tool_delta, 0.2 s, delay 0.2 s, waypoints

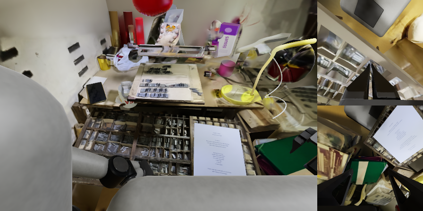R 425 400 157, 1 100 0, -49 0 87, 89. L -76 636 189, 1 99 11, -84 7 -54, 3. Base. Camera 522, 0 72 69, 100 0 0

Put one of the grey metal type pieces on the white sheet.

R500499500500500501500 L496497450500500500497 B500500500
